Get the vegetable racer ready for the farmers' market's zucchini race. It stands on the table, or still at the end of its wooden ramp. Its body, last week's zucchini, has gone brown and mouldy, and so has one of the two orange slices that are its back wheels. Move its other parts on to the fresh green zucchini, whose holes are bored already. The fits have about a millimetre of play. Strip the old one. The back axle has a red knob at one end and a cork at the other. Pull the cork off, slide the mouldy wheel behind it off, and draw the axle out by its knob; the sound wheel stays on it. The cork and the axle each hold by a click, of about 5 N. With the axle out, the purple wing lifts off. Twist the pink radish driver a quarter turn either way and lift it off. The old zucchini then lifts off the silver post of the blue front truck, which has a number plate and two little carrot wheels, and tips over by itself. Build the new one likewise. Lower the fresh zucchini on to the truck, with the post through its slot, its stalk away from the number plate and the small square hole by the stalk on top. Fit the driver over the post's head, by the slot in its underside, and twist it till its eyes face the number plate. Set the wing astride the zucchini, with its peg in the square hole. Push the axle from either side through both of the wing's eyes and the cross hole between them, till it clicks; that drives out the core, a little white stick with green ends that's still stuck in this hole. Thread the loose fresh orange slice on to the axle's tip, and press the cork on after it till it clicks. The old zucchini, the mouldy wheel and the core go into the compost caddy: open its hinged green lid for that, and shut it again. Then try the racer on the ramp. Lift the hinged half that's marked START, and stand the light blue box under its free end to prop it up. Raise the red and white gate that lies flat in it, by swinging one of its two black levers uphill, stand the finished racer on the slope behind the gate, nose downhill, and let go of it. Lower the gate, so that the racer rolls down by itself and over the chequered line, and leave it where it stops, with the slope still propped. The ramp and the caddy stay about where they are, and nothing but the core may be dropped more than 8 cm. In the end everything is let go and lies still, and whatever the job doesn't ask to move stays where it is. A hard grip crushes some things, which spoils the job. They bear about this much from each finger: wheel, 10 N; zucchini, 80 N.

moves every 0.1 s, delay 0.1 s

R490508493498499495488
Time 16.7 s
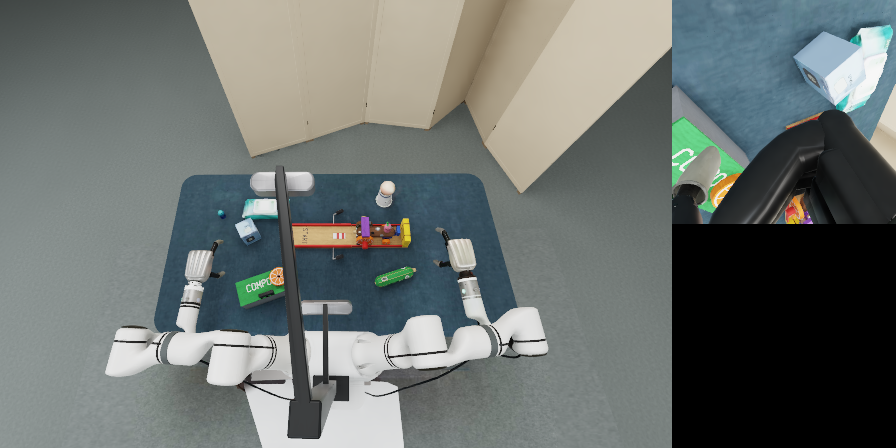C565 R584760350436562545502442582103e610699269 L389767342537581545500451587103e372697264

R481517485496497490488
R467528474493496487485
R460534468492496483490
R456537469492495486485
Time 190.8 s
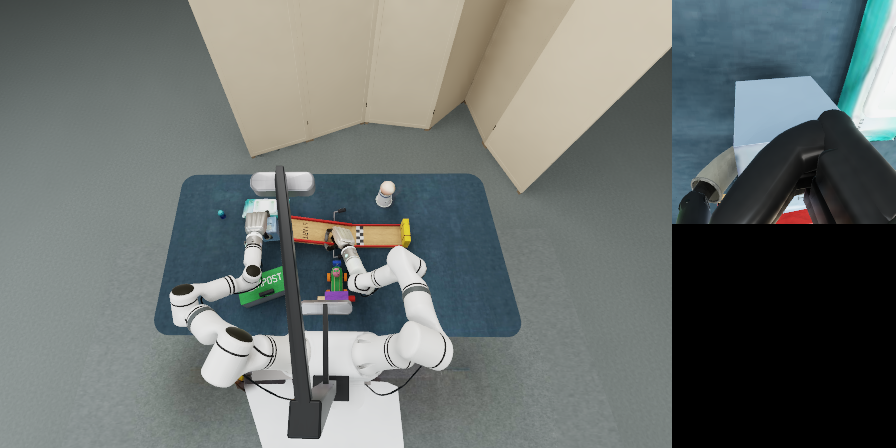C565 R482802371414551501501501600008e549719319 L425791383525595518492483598066e389719294

R507487500501499512497 L532517499500507500490
R507488500501500511497 L523513500500503500490
R507489500501500509497 L517511500
R505493500501499505497 L509505501
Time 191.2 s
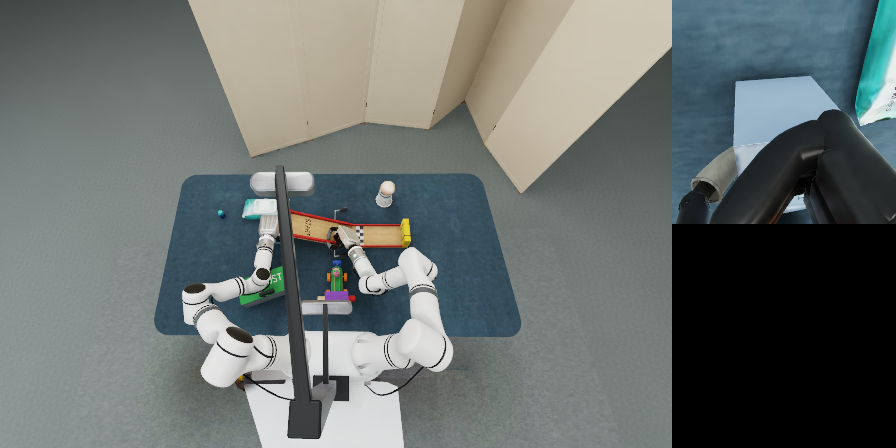C565 R484797371406535501501501600008e557720318 L436797383526595516500483599066e394724296

R502497501 L503502500
R501498501 L500500501501500500536
R501498501 L500500501501500500536
R501498501 L500500500500501500518e500497503
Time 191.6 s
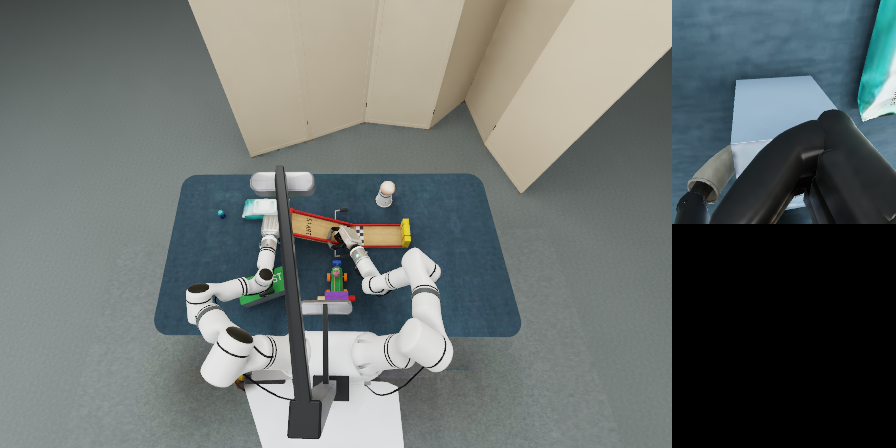C565 R485797371405532500501501600008e559720317 L437798383526595517500483598080e396725296

R501498501 L500501499500500500505e500497503
hold
hold
hold
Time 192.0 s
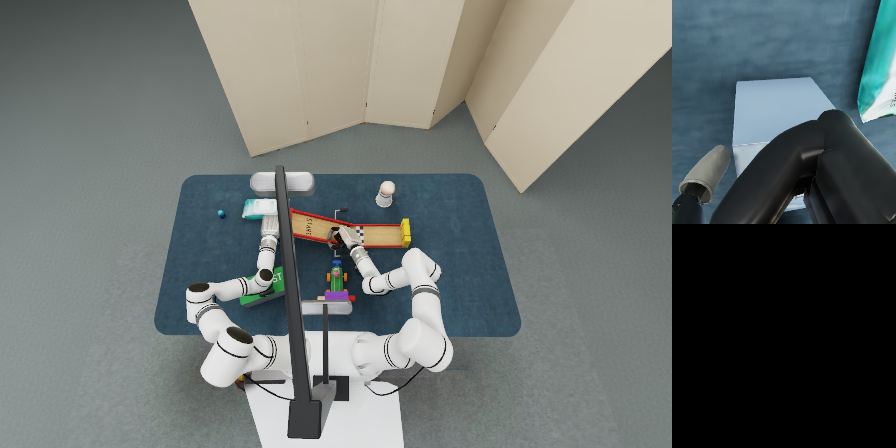C565 R485796371405533500500501600008e559720317 L437798383526595517500482598089e396725297

hold
hold
hold
hold
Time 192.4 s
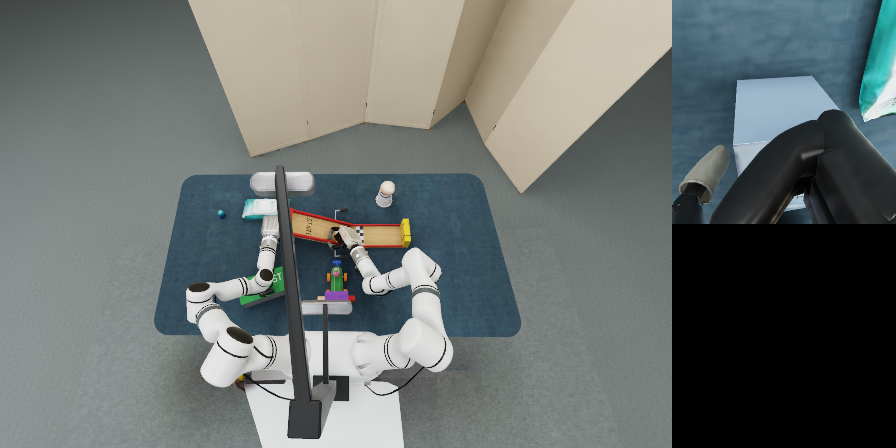C565 R485796371405533500500501600008e559720317 L437798383526595517500483598089e395724297

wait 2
L496487499
L493475496
L490460491499503501500
L490452484497506502500
R497504500500500496497 L493451481496509503500
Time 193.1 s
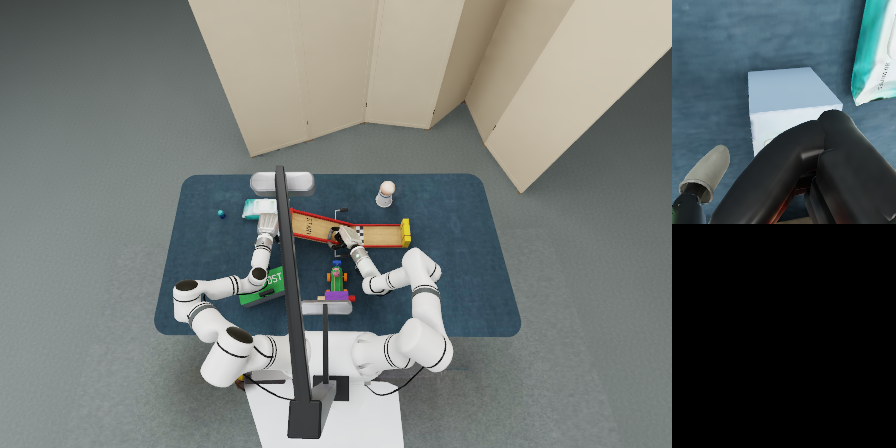C565 R485796371405533500500501600008e558720317 L435786380525596514505484599090e389714296

R495508500500500491497 L497456477495512503500
R494510500499501490497 L500463478495512503500
R493510500499501491497 L502468480495511503500
R494510500499501491497 L503475483496510503500
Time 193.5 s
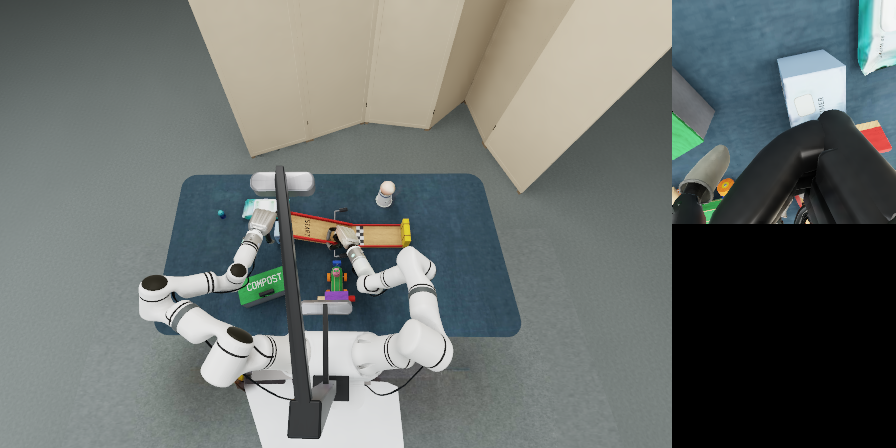C565 R483799371410544500500500600008e554719318 L434769371523597504521491597090e381692293

R494510499499501491497 L503479487497508502500
R496506499499501495497 L502490492498504501500
R498502499 L501496497
R499502498 L502500498
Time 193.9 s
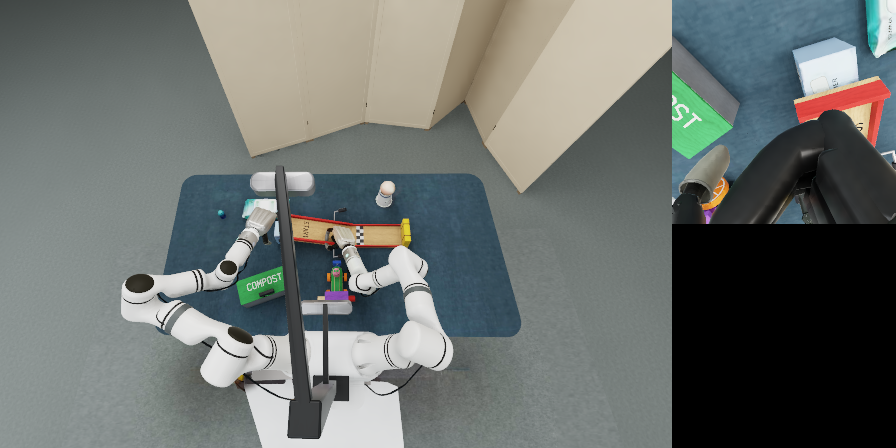C565 R482802371415553501501500600008e549719319 L435762367520598499529495595090e380681291

R499502498
R499502498
R499502498
R499502498
R499502499
R499501499
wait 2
R499501498
hold
R500501499500499500521
R500501499500499500521
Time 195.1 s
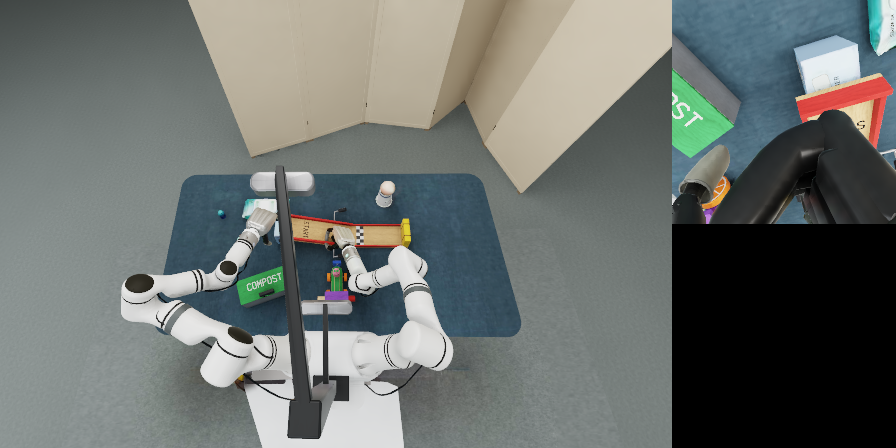C565 R482802371415553501501500600008e549719319 L435762366520598499530495595090e380680290

R499501499500499500512
R500499501501500500505
hold
hold
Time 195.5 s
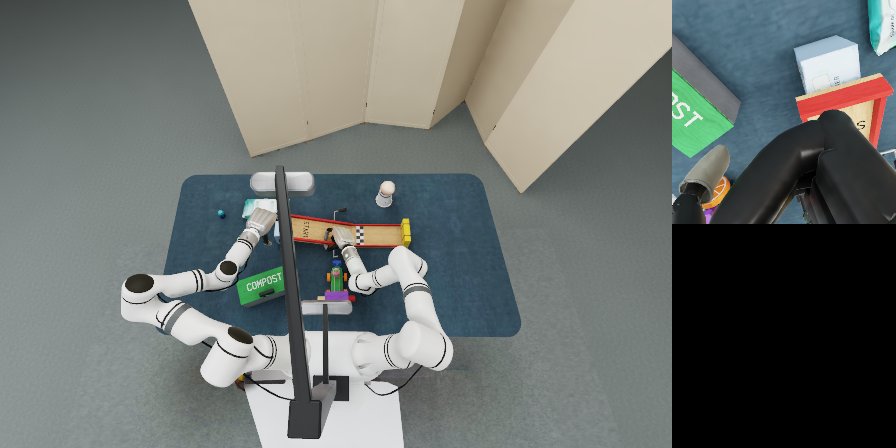C565 R482802371415553500501501600018e549719319 L435762366520598499530495595090e380680290

hold
R511494500
R522487500
R537480498495501499507
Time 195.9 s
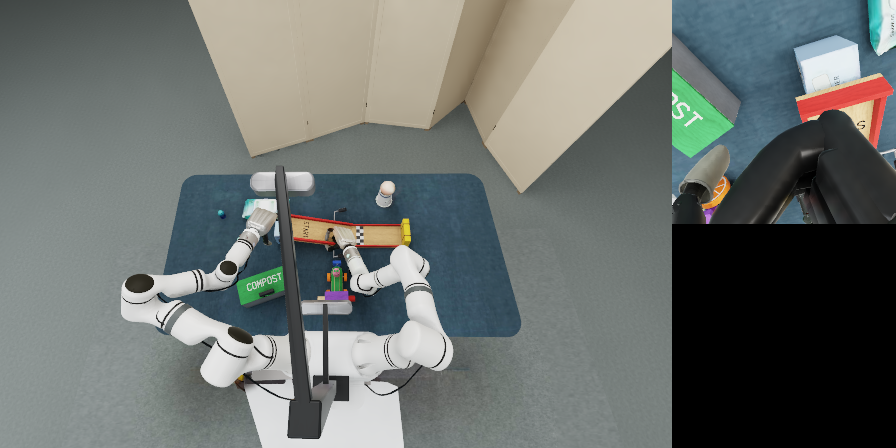C565 R484800371415552500500500600018e552716320 L435762366520598499530495595090e380681290

R546476494489502499507
R551480488480503497525
R551485481473503496524
R539489478472503497532
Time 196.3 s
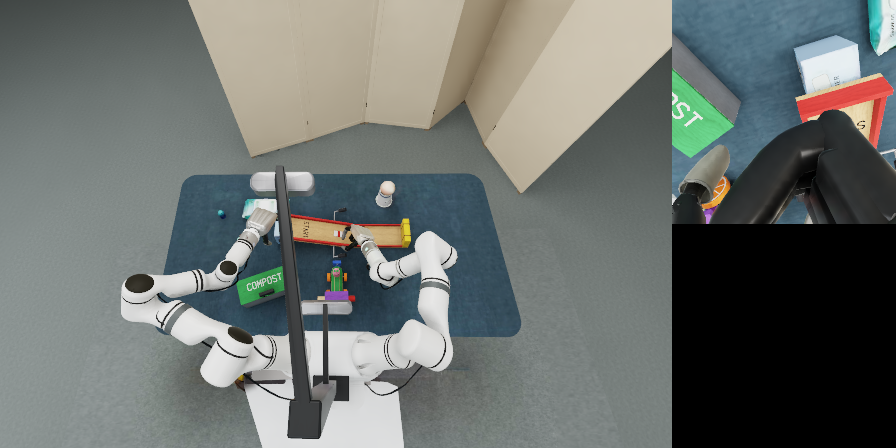C565 R503793366416554491503522597035e565698322 L435762366520598499530495595090e380681290

R530493478473503497524
R516499477476503498516
R508502481480503498509
R498506483486501499506
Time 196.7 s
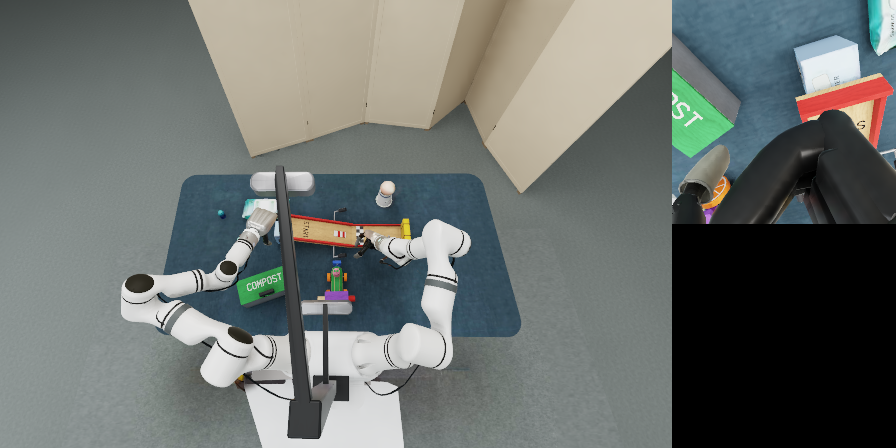C565 R514793357418551475509556583062e564678323 L435762366520598499530495595090e380681290

R491508487491500499500
R492506491495500499500
R496501496
hold
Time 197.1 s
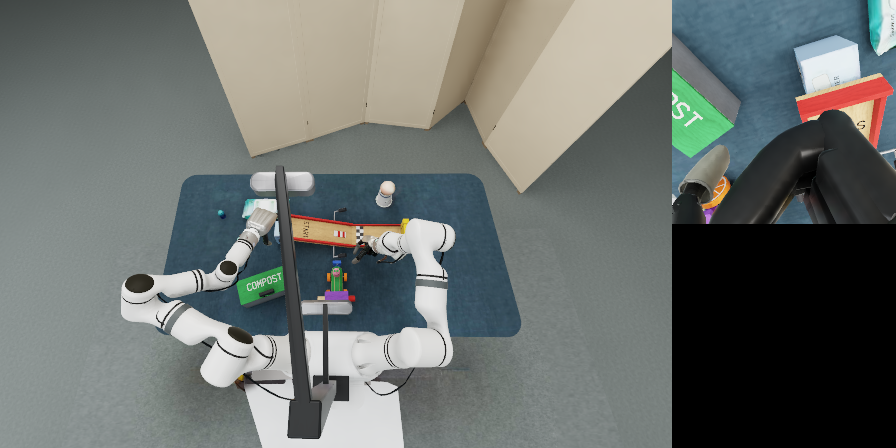C565 R512795352419549469511565575063e555675324 L435762366520598499530495595090e380681290

hold
hold
R490506497
R480511493
R476512490
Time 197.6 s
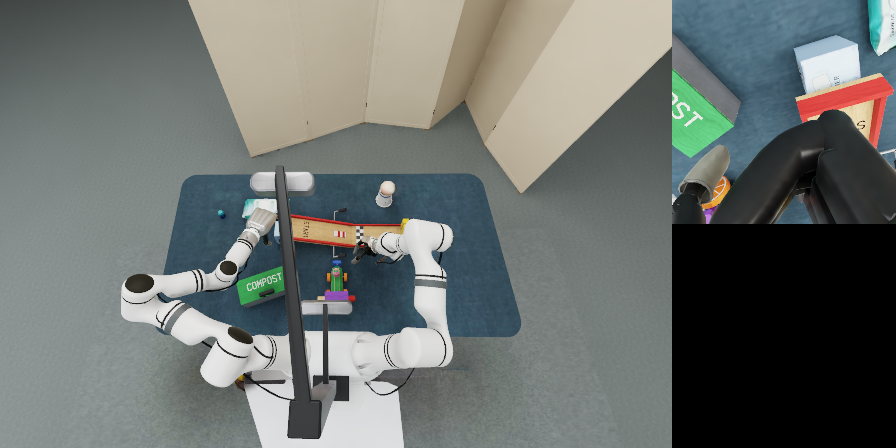C565 R510796352419550470512565575064e553676324 L435762366520598499530495595090e380681290

R479511492
R485499497
R488487499
R489482501
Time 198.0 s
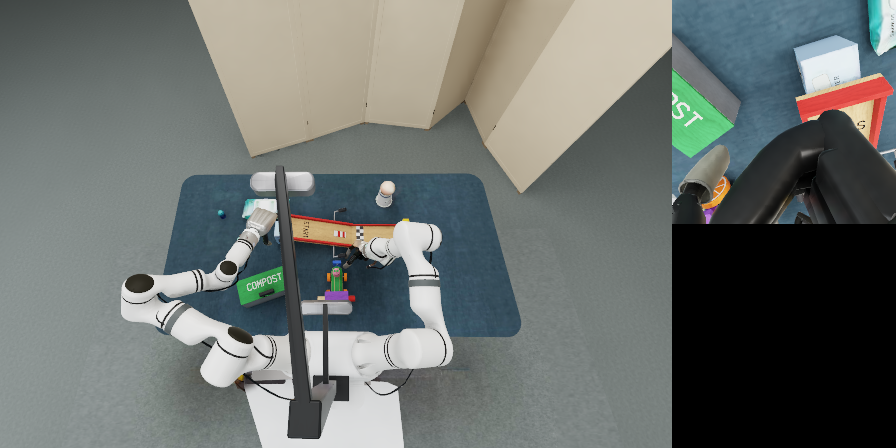C565 R503798349419550470511565575064e547678325 L435762366520598499530495595090e380681290

R486483501
R483485500
R480487500
R478491499
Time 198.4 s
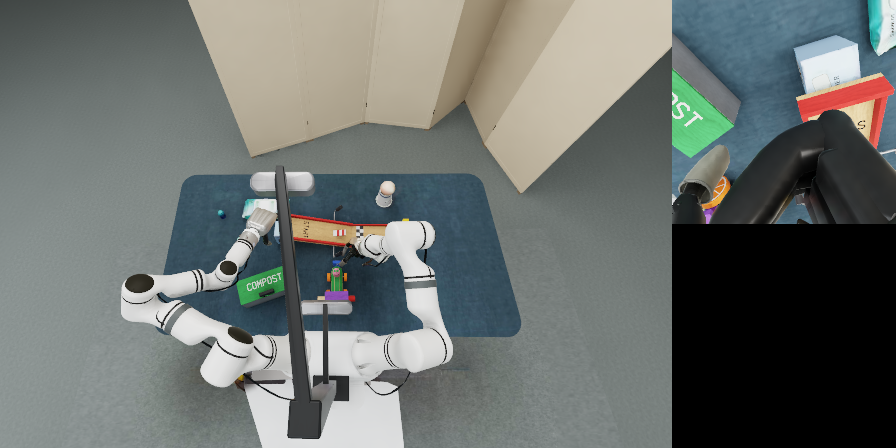C565 R499793350419550470512564576064e541672323 L435762366520598499530495595090e380681290

R476494499
R478498499
R480500498
R488501497
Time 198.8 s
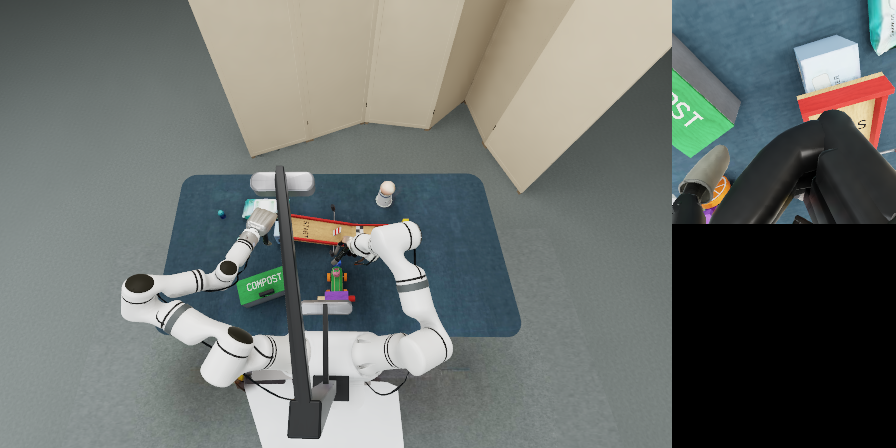C565 R492791350419550471512564576064e533670321 L435762366520598499530495595090e380681290

R493500497
R496500497
R496500497
R496500497
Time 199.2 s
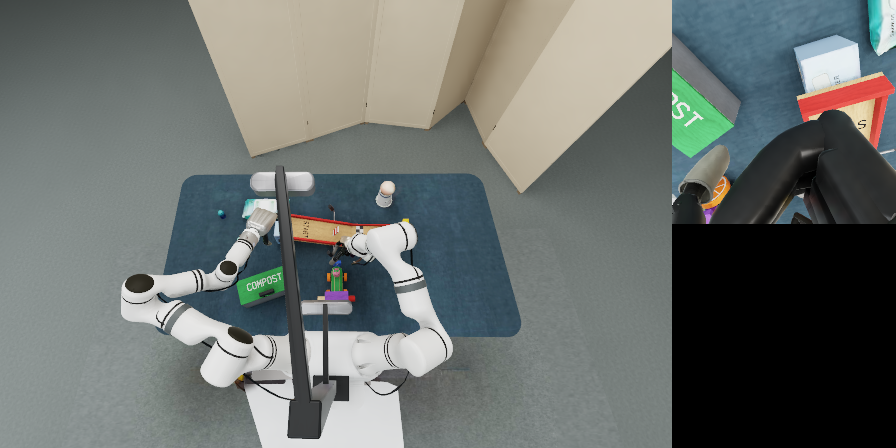C565 R490791350419550471512564576064e531671321 L435762366520598499530495595090e380681290

R496500497
R496500497
R497500498
R498500498
R498500498
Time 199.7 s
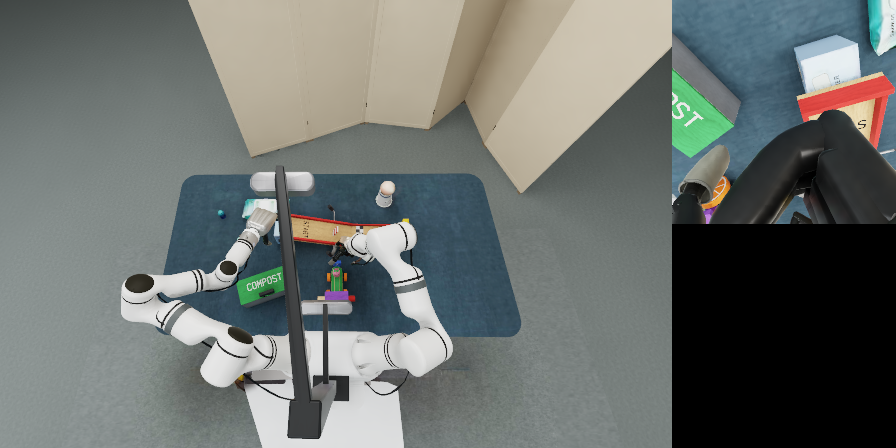C565 R490791350419550470512564576064e531671321 L435762366520598499530495595090e380681290

hold
hold
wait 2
R502486500
R505473500
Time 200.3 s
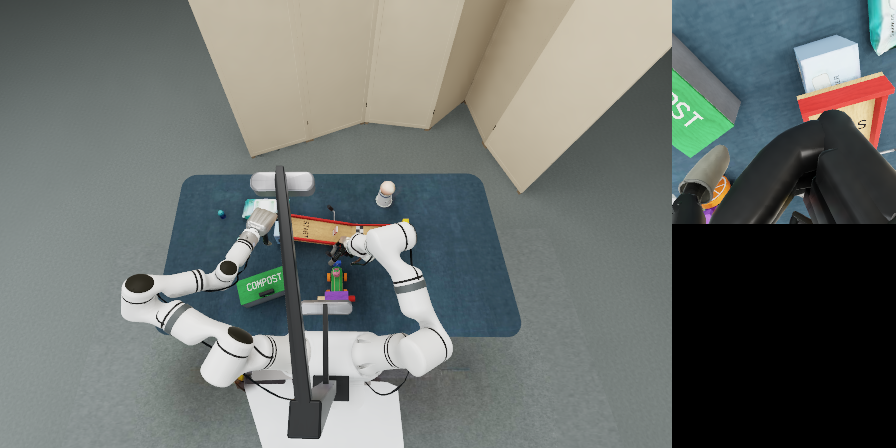C565 R489790349418549469511565575064e532670321 L435762366520598499530495595090e380681290

R509464500505493501500
R514461498509486502500
R512470492513478504500
R511481488515472505500
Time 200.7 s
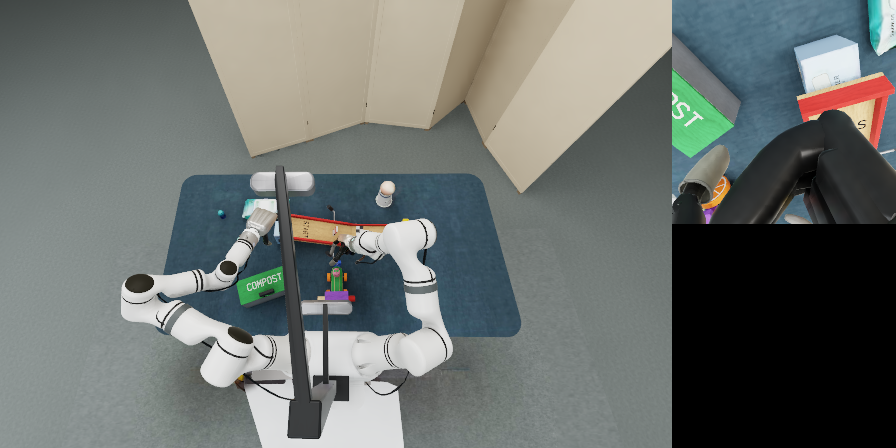C565 R490777345423549458495560580064e542661319 L435762366520598499530495595090e380681290

R509489485515471506511
R508492486516471507511
R508496483515471507515
R508498482515471506513
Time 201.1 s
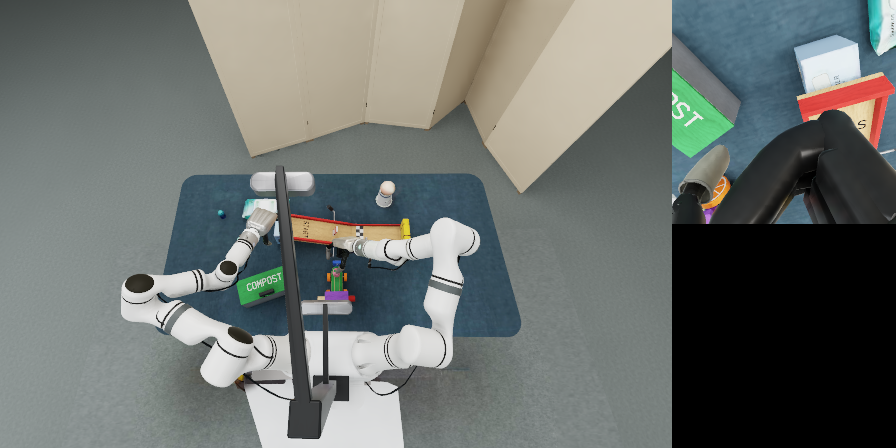C565 R492772337443554438453540579073e568669318 L435762366520598499530495595090e380681290

R506501481515470506516
R505503480514470506512
R506506480513471506515
R505507480513471506512
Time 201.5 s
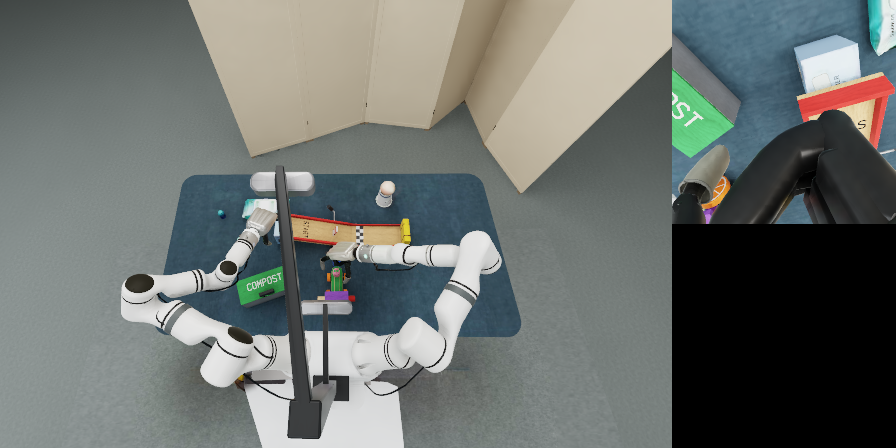C565 R493772327469564430418519554090e585684312 L435762366520598499530495595090e380681290

R504510481512473506507
R503511482511475506500e510547483
R502513484509479505500e503540487
R502515487509482504500
